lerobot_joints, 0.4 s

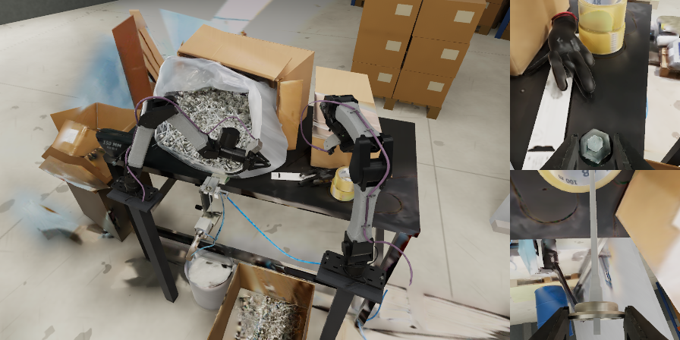R joints 33 103 103 -83 39 -79, 350 -346 262, 43 -48 -77, 88 41 24, 30. L joints -56 116 58 39 13 3, 273 -21 131, 33 -89 -32, -94 -35 2, 20. Camera -636 -385 977, 68 31 -67, 41 -91 0
{"right_j1.pos": 33.0, "right_j2.pos": 103.0, "right_j3.pos": 102.6, "right_j4.pos": -82.6, "right_j5.pos": 39.2, "right_j6.pos": -79.3, "right_grip.pos": 34, "left_j1.pos": -56.0, "left_j2.pos": 116.4, "left_j3.pos": 58.3, "left_j4.pos": 39.1, "left_j5.pos": 13.1, "left_j6.pos": 3.4, "left_grip.pos": 22}

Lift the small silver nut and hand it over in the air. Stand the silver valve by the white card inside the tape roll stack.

{"right_j1.pos": 33.1, "right_j2.pos": 102.9, "right_j3.pos": 102.7, "right_j4.pos": -83.4, "right_j5.pos": 40.3, "right_j6.pos": -79.2, "right_grip.pos": 26, "left_j1.pos": -55.9, "left_j2.pos": 116.5, "left_j3.pos": 58.9, "left_j4.pos": 40.6, "left_j5.pos": 13.6, "left_j6.pos": 3.7, "left_grip.pos": 11}
